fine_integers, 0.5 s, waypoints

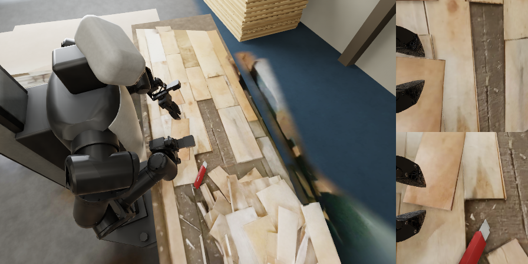R 217 -10 48, 27 18 -95, -15 -96 -22, 41. L 305 233 48, 43 -30 -85, -32 -93 17, 40. Camera 145 -460 970, 20 50 -84, 93 -37 0
21656,-1003,4772,-28998,2631,-3734,4112,30546,23328,4790,27792,-3951,7016,4039

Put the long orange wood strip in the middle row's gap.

21881,-457,2294,-28968,2938,-3742,3931,30547,23548,2252,27808,-3962,6996,3955
